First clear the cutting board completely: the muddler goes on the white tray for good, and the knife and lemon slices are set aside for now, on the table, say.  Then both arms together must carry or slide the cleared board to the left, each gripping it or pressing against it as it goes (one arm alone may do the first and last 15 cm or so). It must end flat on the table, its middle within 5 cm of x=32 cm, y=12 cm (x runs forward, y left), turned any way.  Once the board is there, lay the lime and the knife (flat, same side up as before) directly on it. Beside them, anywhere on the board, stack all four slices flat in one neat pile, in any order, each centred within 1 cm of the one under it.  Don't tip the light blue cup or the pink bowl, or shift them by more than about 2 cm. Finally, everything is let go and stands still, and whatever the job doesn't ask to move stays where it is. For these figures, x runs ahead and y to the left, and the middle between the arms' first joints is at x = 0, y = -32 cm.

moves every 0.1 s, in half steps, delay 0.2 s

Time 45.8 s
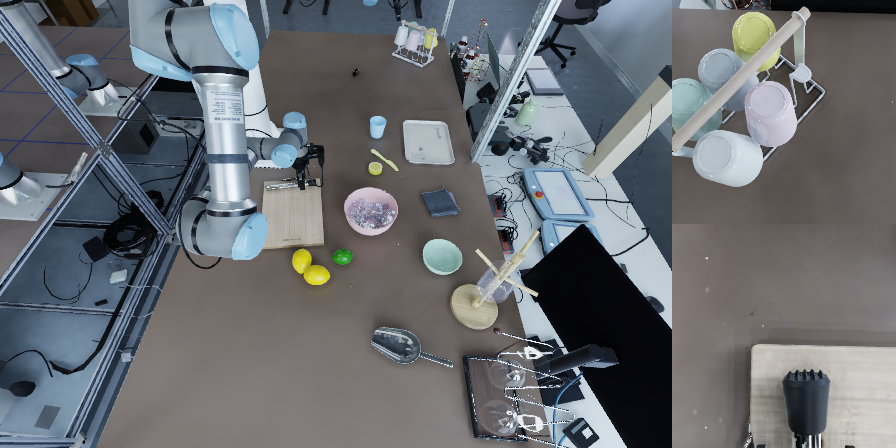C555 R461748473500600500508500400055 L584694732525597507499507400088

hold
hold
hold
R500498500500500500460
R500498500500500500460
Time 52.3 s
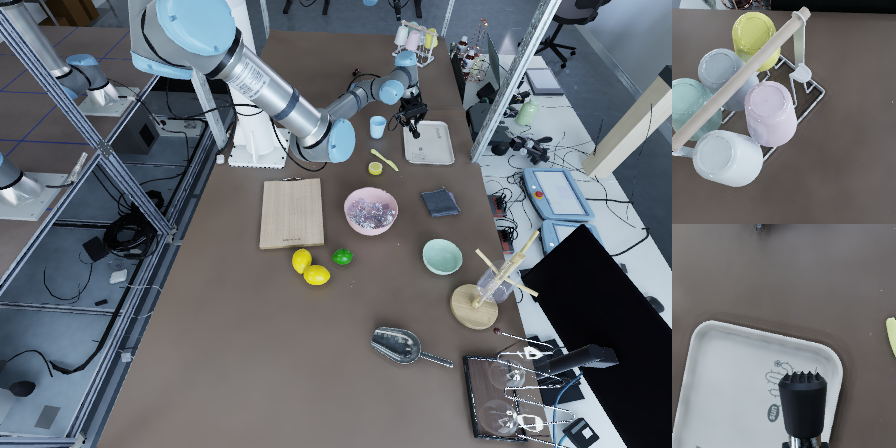C555 R584726528529596499404528492022 L584694732525597507499507400088

R534612502505524495490
R522590499504520498490
R514566498504514498490
R506542499502508500490
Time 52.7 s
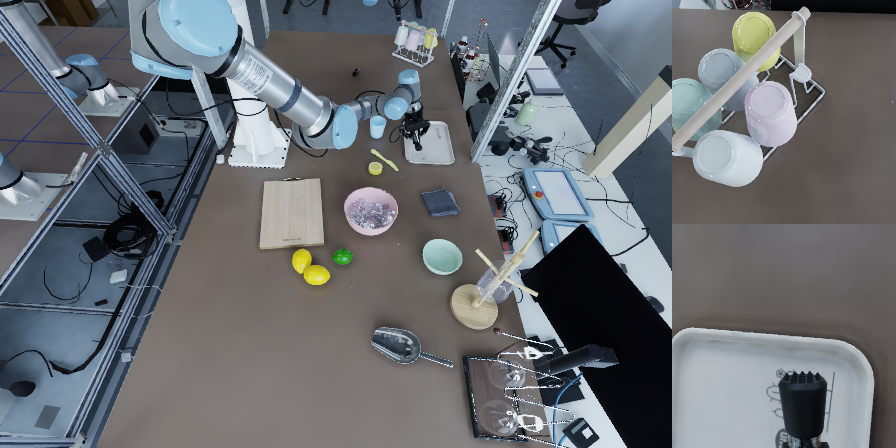C555 R590742528530595498405530503022 L584694732525597507499507400088

R500524502
R498512502
R497506504
R497504504
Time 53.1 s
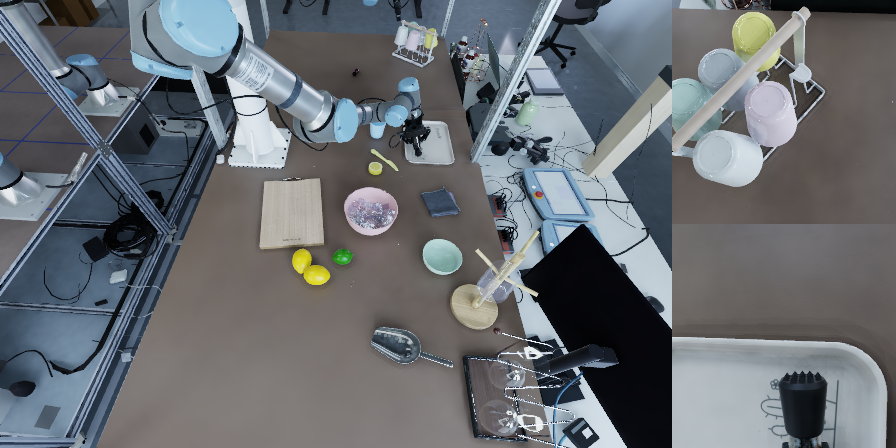C555 R591747528531595498405531507022 L584694732525597507499507400088

R497502506
R497502506
R497502504
hold
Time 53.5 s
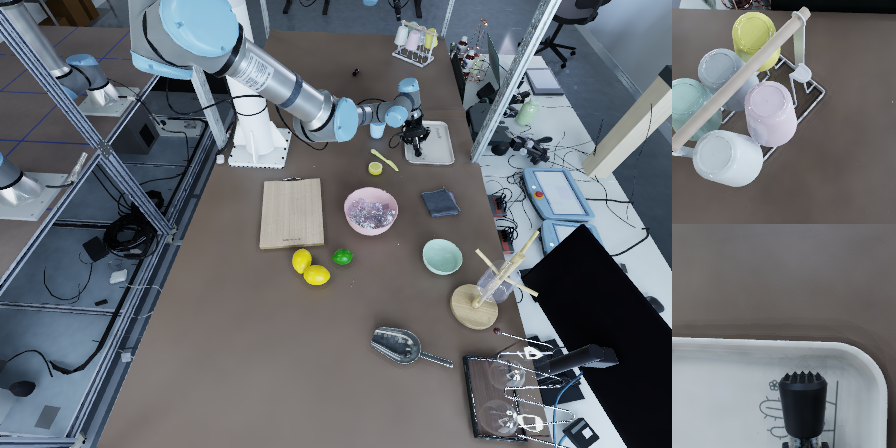C555 R591747528531595498405531507022 L584694732525597507499507400088

hold
hold
hold
hold
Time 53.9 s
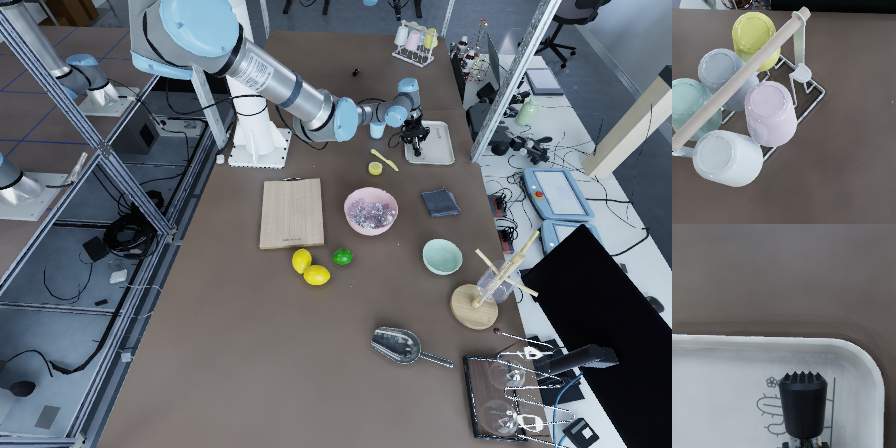C555 R591747528530595498405530507022 L584694732525597507499507400088

R502510498
R502522498
R502526498
R500520500
R500514500
R500506500500502498516
R500504500500502498516
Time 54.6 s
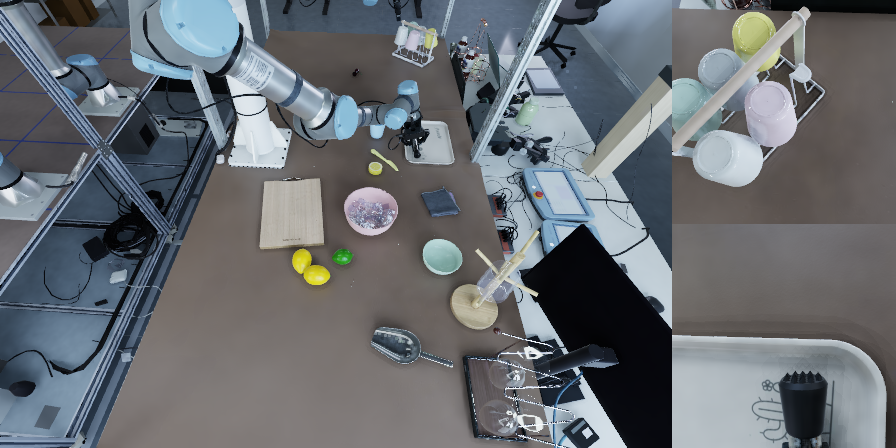C555 R591750528530595498405530507022 L584694732525597507499507400088

R502502500500500498516
R502500500500500500516
R502456500500500500510 L479474462501500504460
R500412498 L458448427499500508460
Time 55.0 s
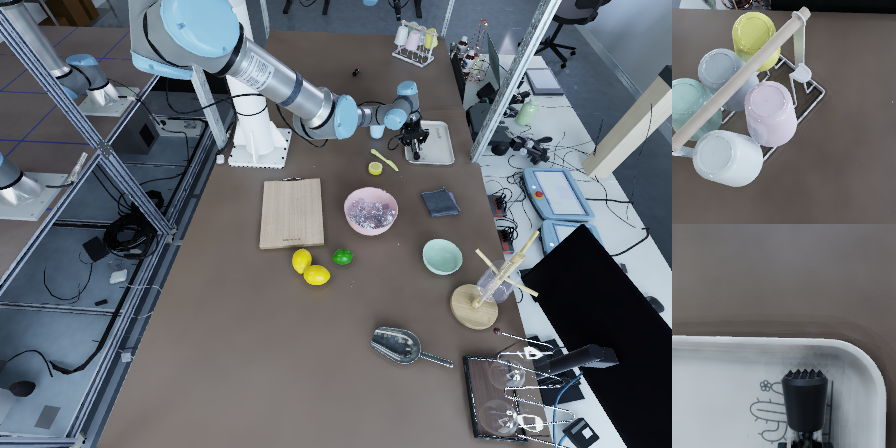C555 R591750528531595498405531507038 L584694732525597507499507400088

R475374479500492502500 L440422391499498510460
R452352456501484504500 L427408368498498514490
R452380456501484504462 L438426393497498510460
R426390439501474508462 L435422387498498512463
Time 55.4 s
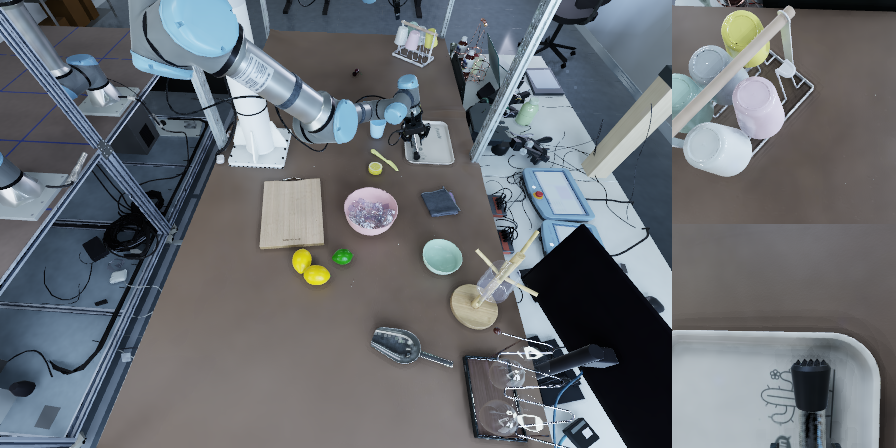C555 R590742529531595498405531506037 L580689725523597507500507400066

R406398425501468508462 L431418382498498512472
R386398412503460510490 L425408368498498514473
R406420427503468508477 L440426393499500510485
R397418422503464510491 L437420387500500512500
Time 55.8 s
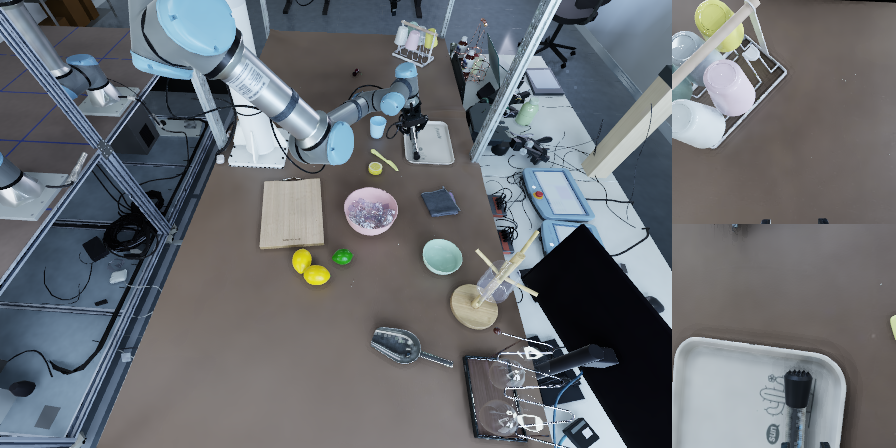C555 R582728523528596502404528497016 L573679711518598506500506400029

R391416417503462510500 L434416381500500512500
R377406409504458512500 L427408368498500514500
R402424426501466508500 L442426392499500510500
R395420423501464510500 L437420387497500510500
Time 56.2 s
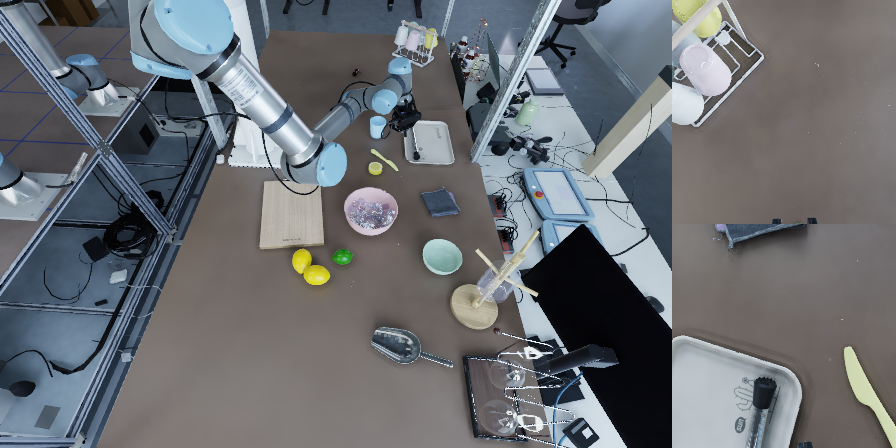C555 R567716513523597508405524480000 L564668695512599506501506400021

R391416419501462510500 L434416381498500512500
R378406411504458512500 L427408368498498512500
R402424426503468508500 L442426392499498510500
R395420423503466510500 L437422387499498510500
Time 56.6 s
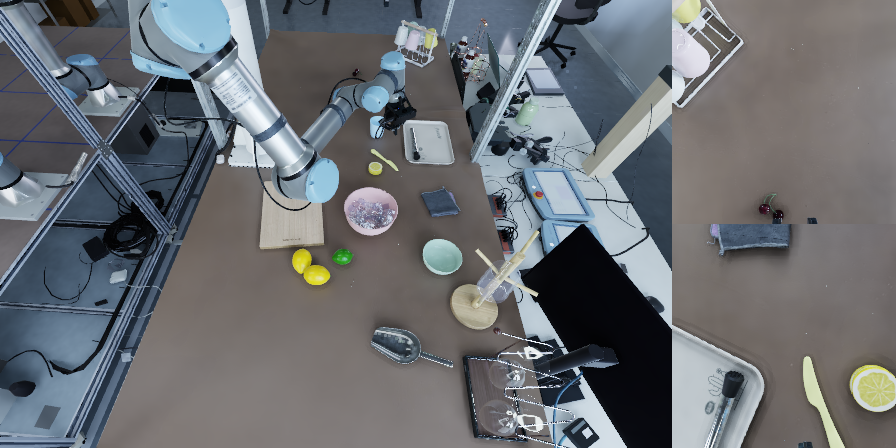C555 R554706504518598512408521466000 L556658682507600505501505400021

R391416419503464510500 L432418382500498512500
R378408411503458510500 L427408368498500514500
R402426428503466508500 L440426395497500510500
R395420423503464510500 L437420387498500512500
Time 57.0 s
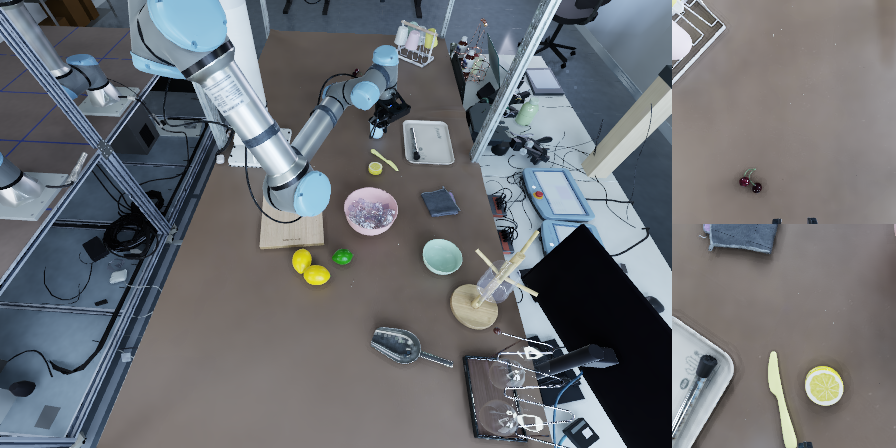C555 R541697495512598516414518452000 L549648668502600505502505400021

R391416419503462510500 L432416382498500512500
R378406411504458512500 L427408368498498514500
R402424428503466508500 L440426395499500510500
R396420425503464510500 L435420387499498510500
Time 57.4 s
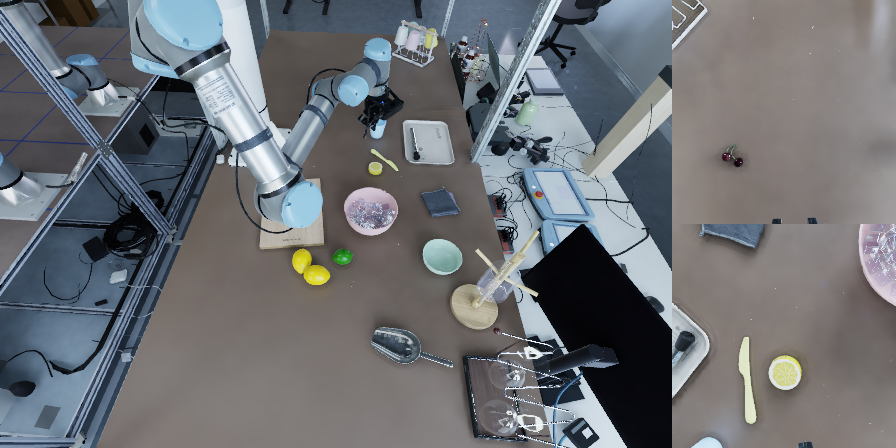C555 R528687486505598519422516439000 L541638654497600504502504400021

R424442445503474506500 L453442419499500508500
R447460460501482504500 L467460444
R469476476500490502500 L480476466
R484488486 L490488481
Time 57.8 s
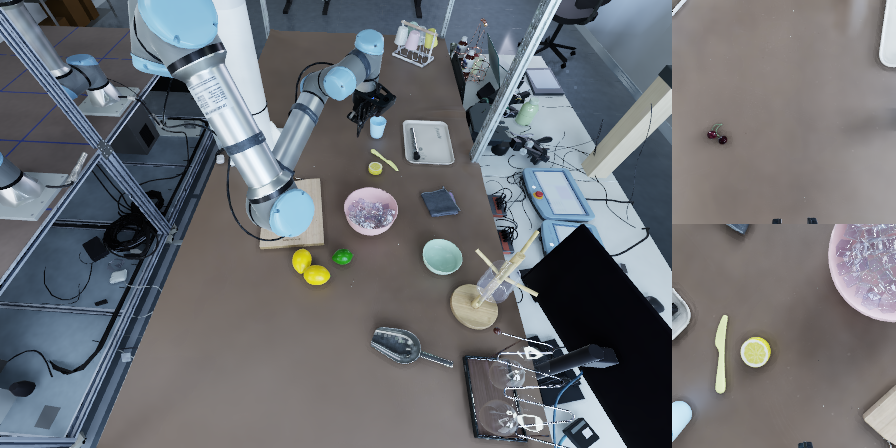C555 R518679479500598520430514430000 L535630643493600503502504400021

R493494491 L495494491
R497496494 L497498494
R499498496
hold
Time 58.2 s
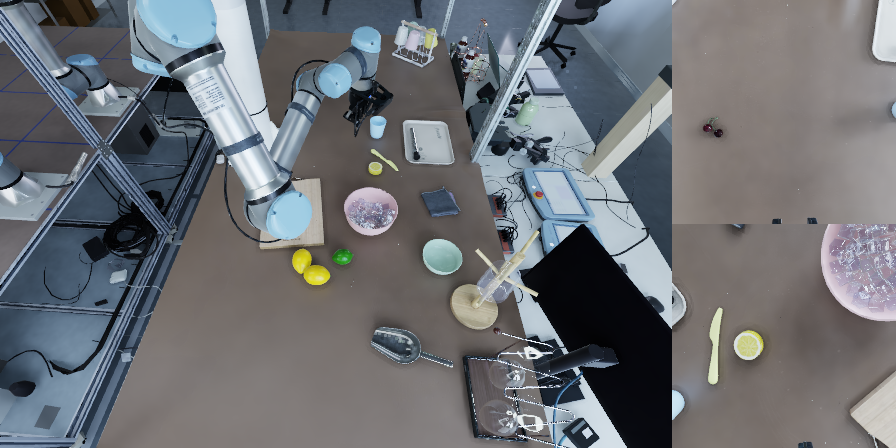C555 R515677477499598520432514428000 L533628640492600503502503400021

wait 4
R496508497
R480528482500494502500
R453558462501486504500
R419588438501478506500
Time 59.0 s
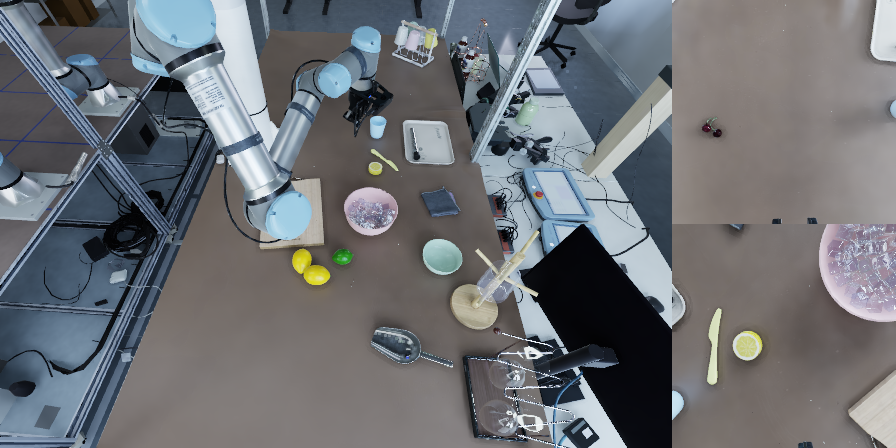C555 R515677476499598520432514428000 L533628640492600503501503400021

R382614414501468508500
R349628392501460510500
R318632372504454512500
R350598398503462510500
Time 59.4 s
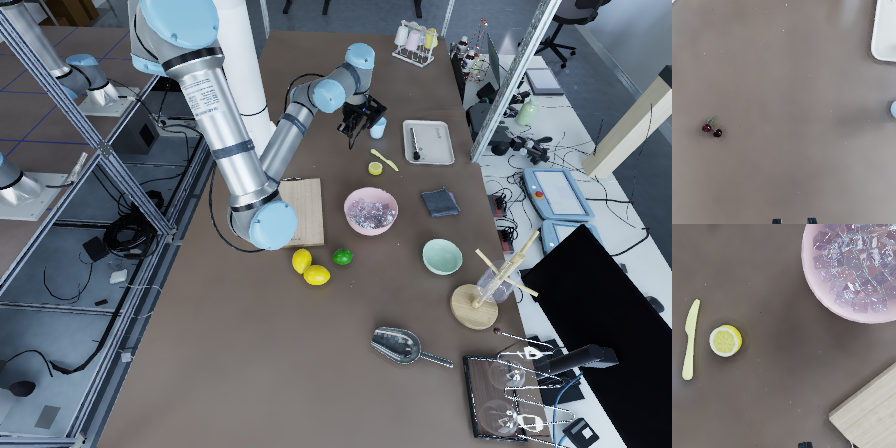C555 R505688468494598520439512422000 L533628640492600503502503400021

R335588390503460510500
R320572384504458512500
R302562372504454512500
R294546367505452511500
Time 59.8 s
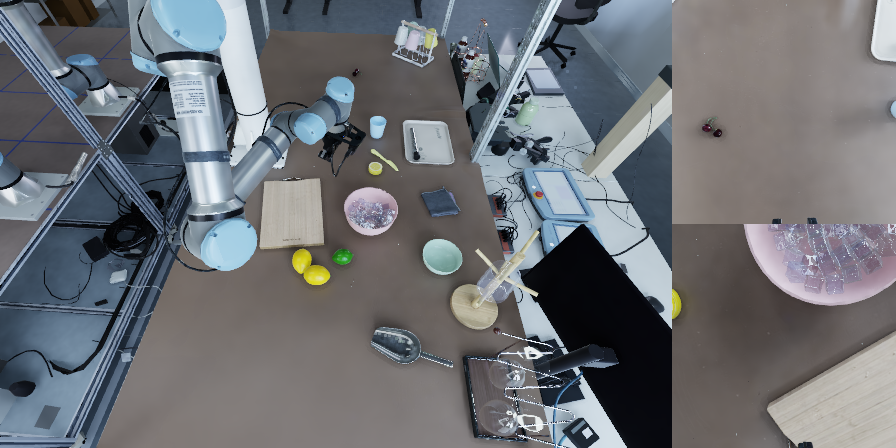C555 R485701454487597519452511413000 L533628640492600503502503400021

R298526372505454511500
R320508386505458511500
R349496406505464509500
R389490434505474507500
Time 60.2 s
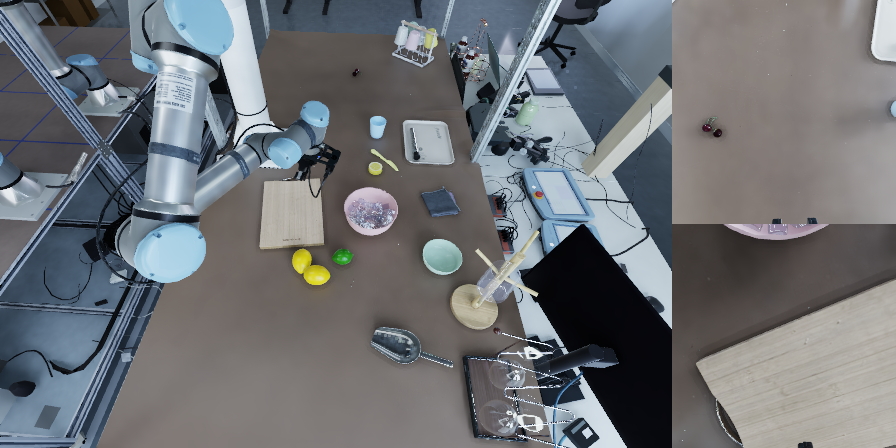C555 R461707438478596518469510405000 L533628640492600503502503400021

R428490459503482506500
R459492477502490502500
R478496489502494502500
R489498495
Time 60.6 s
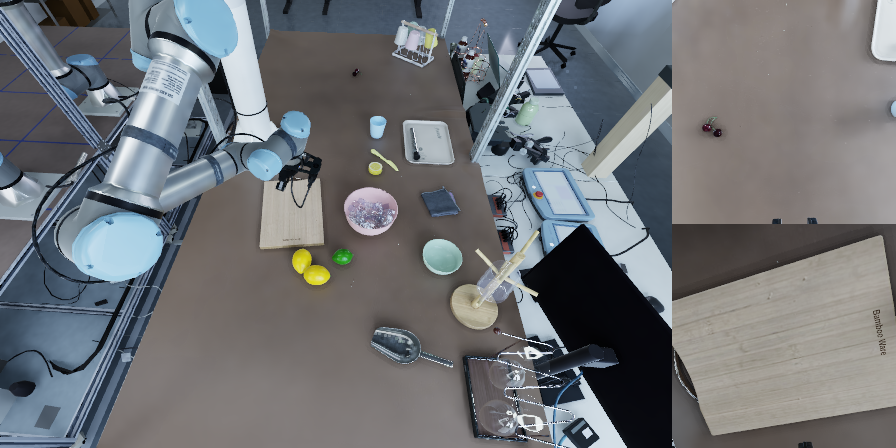C555 R449706431474595517478511403000 L533628640492600503502503400021

R494498499
R496498501
hold
hold
